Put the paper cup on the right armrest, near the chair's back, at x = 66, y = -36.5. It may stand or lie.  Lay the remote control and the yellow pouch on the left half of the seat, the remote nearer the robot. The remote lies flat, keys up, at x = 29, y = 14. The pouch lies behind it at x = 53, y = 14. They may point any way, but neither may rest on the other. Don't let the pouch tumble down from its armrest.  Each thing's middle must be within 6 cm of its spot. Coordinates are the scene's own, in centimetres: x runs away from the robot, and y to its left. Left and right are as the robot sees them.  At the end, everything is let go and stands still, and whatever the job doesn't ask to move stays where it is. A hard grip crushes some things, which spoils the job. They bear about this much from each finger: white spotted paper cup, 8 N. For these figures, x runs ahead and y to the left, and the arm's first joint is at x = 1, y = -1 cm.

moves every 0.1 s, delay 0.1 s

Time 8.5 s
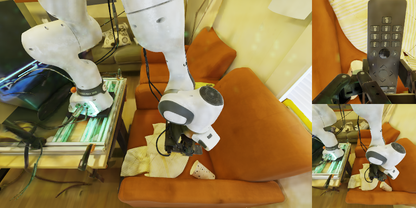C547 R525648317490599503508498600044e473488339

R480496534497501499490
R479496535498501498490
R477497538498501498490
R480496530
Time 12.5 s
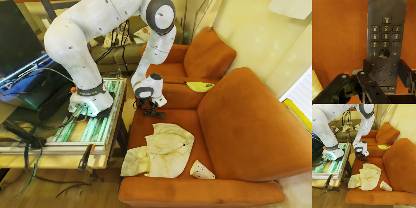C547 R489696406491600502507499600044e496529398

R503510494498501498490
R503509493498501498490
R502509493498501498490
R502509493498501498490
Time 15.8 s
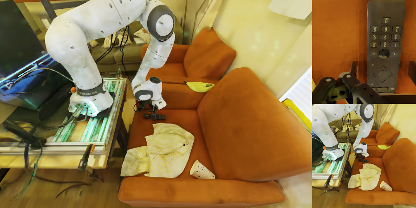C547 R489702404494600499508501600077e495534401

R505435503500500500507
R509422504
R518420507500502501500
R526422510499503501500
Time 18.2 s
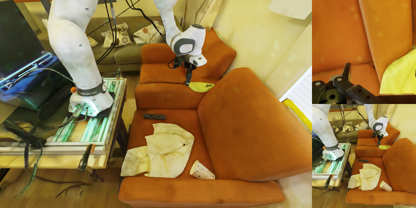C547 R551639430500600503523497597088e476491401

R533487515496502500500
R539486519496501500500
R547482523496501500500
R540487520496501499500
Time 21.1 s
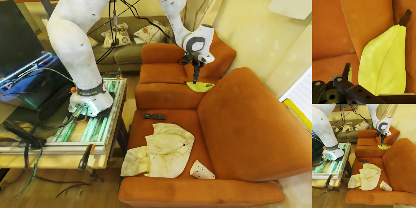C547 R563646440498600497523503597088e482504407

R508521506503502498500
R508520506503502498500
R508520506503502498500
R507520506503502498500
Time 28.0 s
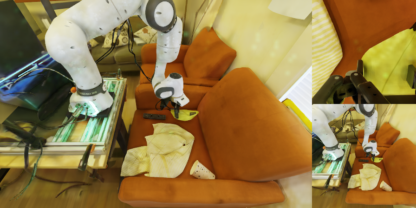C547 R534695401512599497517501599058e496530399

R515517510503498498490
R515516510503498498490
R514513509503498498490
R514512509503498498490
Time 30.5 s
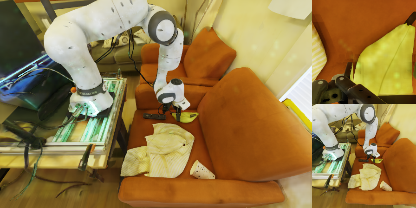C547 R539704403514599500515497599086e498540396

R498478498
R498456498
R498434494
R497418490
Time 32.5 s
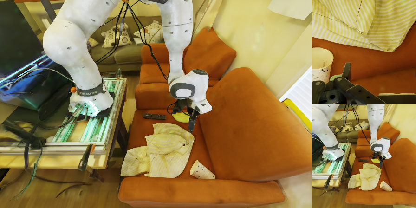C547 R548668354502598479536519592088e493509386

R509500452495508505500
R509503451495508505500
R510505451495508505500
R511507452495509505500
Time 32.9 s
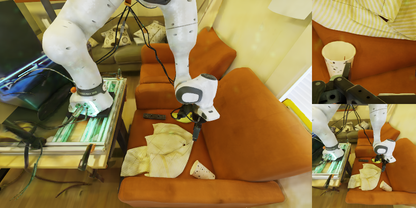C547 R551667340497596474541525588088e495511383

R511512452497507504500
R512516453498506503500
R512518456499504503500
R509516466500503503500
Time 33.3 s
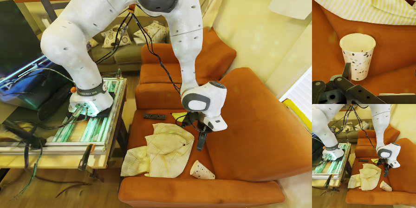C547 R554669326493595470545529584088e497516379

R508516472
R507515479
R507514483
R506513485
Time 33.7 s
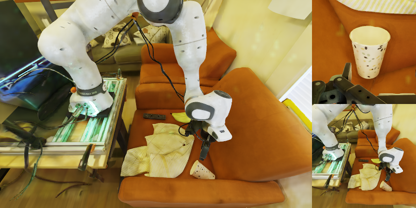C547 R556673317492595469546531583088e499522374

R505512488
R504510490
R503509492
R503508493
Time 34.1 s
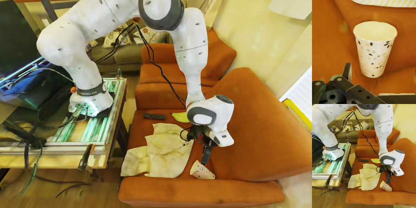C547 R557675313492595469546531583088e500526372

R503508493
R502508493
R501506495
R501505498
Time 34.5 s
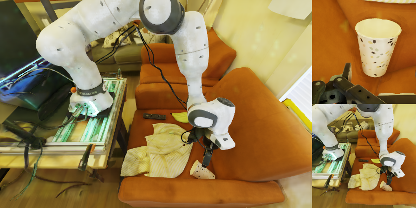C547 R558677310492595469546531583088e501528370

R500503500
R500502501
R499502501
R499502501
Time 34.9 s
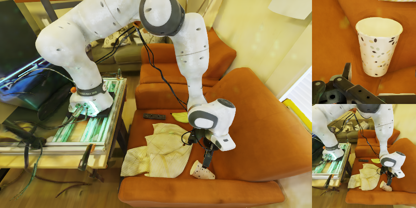C547 R558677310492595469546531583088e501528369

hold
hold
hold
hold
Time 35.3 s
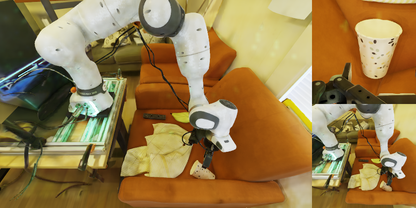C547 R558678310490595471546531583088e501529368

hold
hold
hold
hold
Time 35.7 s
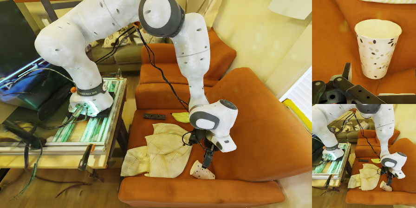C547 R558678310490595471546530584088e501529368

R500514496501501501500
R500528491501502503500
R500540487502502504500
R501546484502502503500
R503547484502502503500
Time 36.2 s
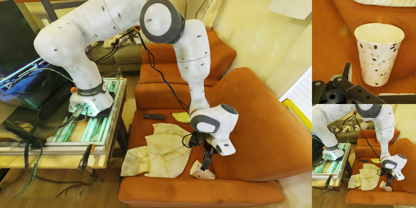C547 R557684308486595472546531583088e501534365

R504539487
R505530491
R505523494
R504519496
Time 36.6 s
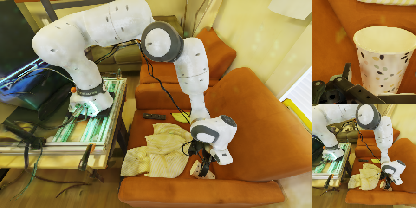C547 R556695305483595474547531583088e502545361

R503518496
R502518495
R501517495
R501516495
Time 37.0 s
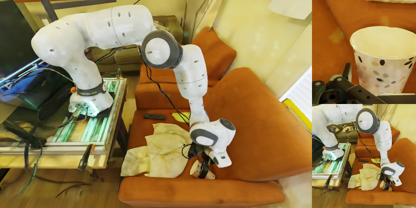C547 R556699304483595474546531583088e501550360

R502514496
R502512497
R502512497
R502512497
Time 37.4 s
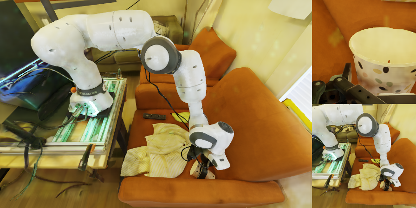C547 R555703302483595474546531583088e501553358

R502510498
R502507498
R502504499
R502502500
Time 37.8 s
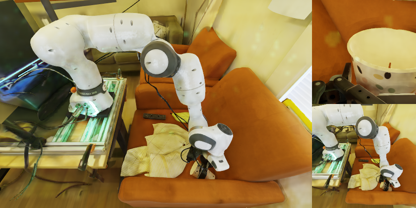C547 R555705302484595474546531583088e500556358

R502501500
hold
hold
hold
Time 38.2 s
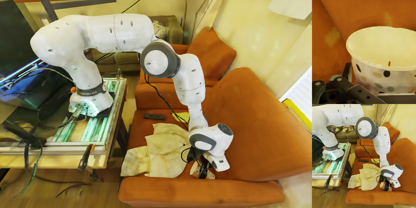C547 R556706302484595474546531583088e500556357

hold
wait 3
R500500500500500500491
R500500500500500500491
R500500500500500500494
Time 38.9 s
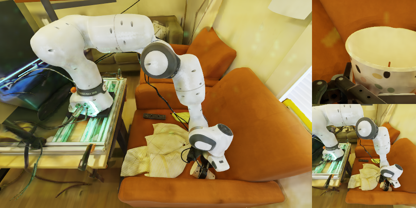C547 R556706302484595474547530583082e500556357

hold
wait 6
R496499502
R492498505501500501500
R488494508504500505500
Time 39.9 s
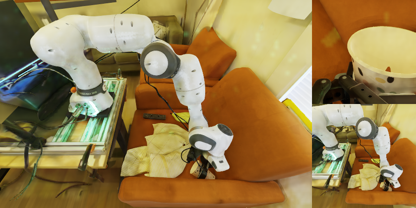C547 R556706302484595474547530583079e500556357

R485490511508499509500
R482485512513496513500
R481480513518493515500
R482478511519490516500
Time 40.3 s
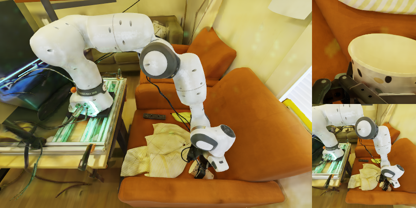C547 R552705305476595481544528585079e500555355

R482477509519487516500
R480479508518485516500
R478481508517483516500
R476484507516482516500
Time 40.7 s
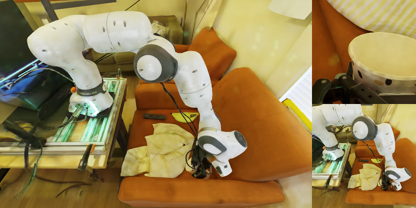C547 R546700308461592497531516594079e499552349

R476486506514481516500
R482483503511478513500
R488482500507476511500
R494478498504473509500
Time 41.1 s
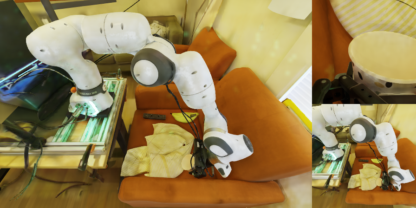C547 R540695311449586503513504599079e498552346

R498473498501472507500
R501467498500470506500
R501462498500470506500
R499459497499470507500
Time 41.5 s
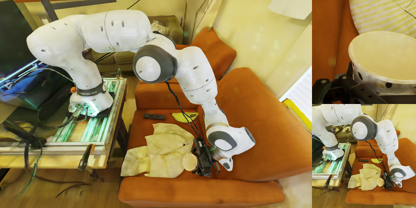C547 R541690311445583493488501599079e499550349

R498458496498470507500
R499458494497470506500
R501458493496470506500
R504458493495469505500
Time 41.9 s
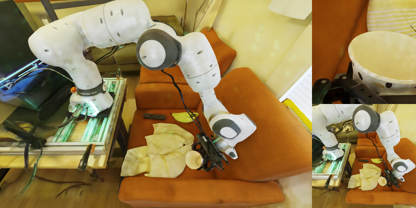C547 R544681310444580477462499592079e501543354

R506458493495469504500
R507459494495469504500
R508459494496469504500
R508459493496470504500
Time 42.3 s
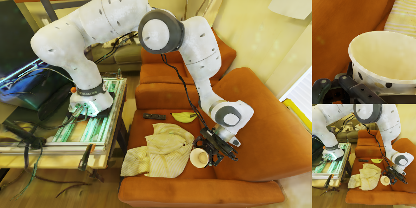C547 R548671309450576459438501578079e501534361

R508460493497470504500
R508460491496470504500
R509460490496470504500
R510460487494470504500
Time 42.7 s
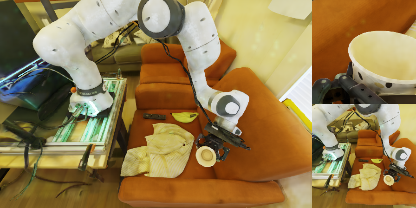C547 R553662306460573444419501558079e500527366

R512459486493470504500
R513460484493471505500
R514461483493471505500
R515463482493471505500
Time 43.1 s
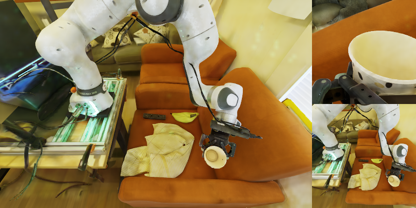C547 R559652301475566429406501534079e499520371

R515466481493471505500
R515472479493472505500
R517477479493472505500
R519485476492472505500
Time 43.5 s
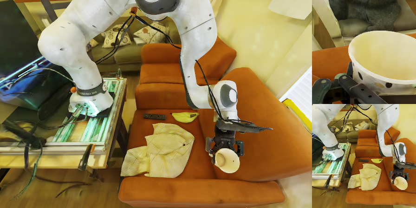C547 R566643293492558419400499509079e498517374

R522493474492472504500
R523501473492474503500e505518503
R521508476492477502500
R521511480493480502500
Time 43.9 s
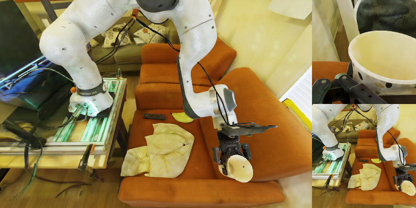C547 R572639283511550414402494484079e498519375

R517510489496486501500
R517509493497488501500
R516507495498489500500
R515506495498489500500
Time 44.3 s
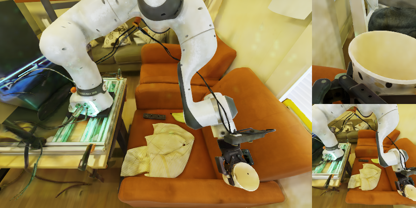C547 R576641277521545413404491472079e500525374

R512505495499490500500
R510506496499490501500
R509506497499491501500
R508505497500492501500
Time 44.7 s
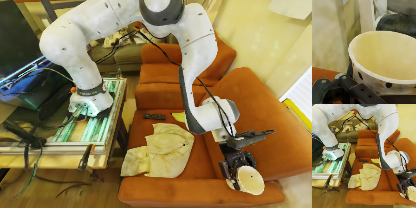C547 R580642274527542414407490466079e501529374

R508505497500492501500
R506505499501493500500
R504505501501494500500
R502504503502496500500
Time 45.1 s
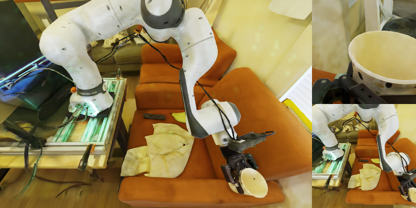C547 R582642273531541414408489461079e501531373

R500504504502497501500
R500503505502497501500
R499503504502497501500
R499502503502498501500
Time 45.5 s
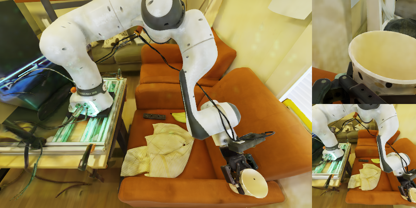C547 R582643273533541415409489460079e501532373

R498501502
R498500502
R498500502
R498500501
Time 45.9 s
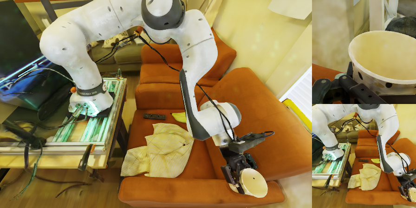C547 R583644273534542416410489458079e501532374

R497500501
R498499500
R498499500
hold
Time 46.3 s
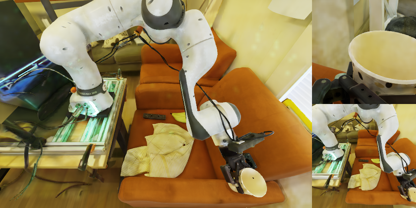C547 R582644274534542416410488458079e501532374

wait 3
R501504496498500499500
R502510493497500498500
R501515492497499498500
R502518492496499498500
R505515493496499499500
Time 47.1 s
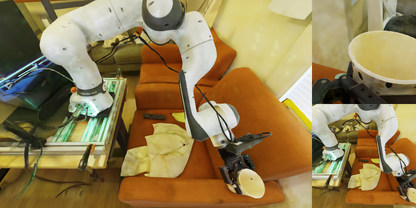C547 R581646273533542416410489459079e502534374

R507513494497499499500
R508512496
R507511496
R506512495
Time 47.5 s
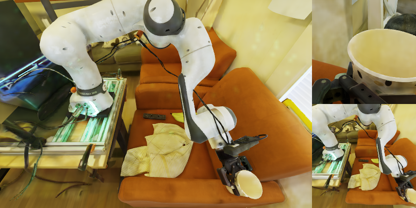C547 R580649273534541415410488458079e502537374

R505513494
R504514494
R504513495
R505510495
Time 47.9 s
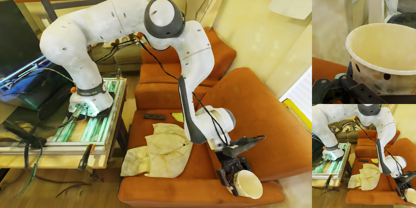C547 R580651272534541415410488458079e502539374

R506507496
R506506496
R505505495
R505505495
